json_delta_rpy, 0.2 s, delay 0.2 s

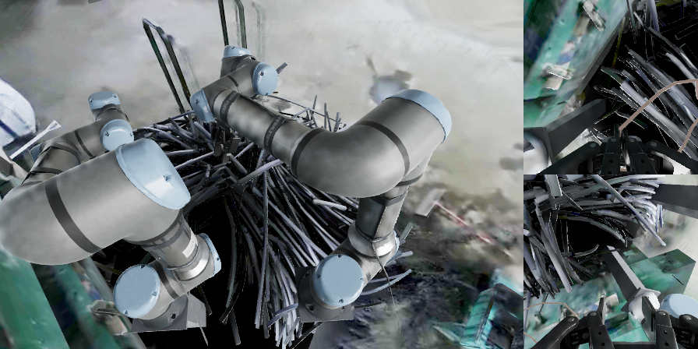R 392 52 424, -53 22 -82, -77 -54 35, 50. L 356 366 324, -32 5 -94, 93 -18 -33, 4. Camera -129 -45 1164, 52 -3 -86, -5 -100 1

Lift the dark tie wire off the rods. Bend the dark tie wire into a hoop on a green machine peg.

{"left": {"position": {"x": -4.1, "y": 8.9, "z": 3.4}, "rotation": {"roll": 2.9, "pitch": -1.5, "yaw": 1.3}, "grip": 0.00}}
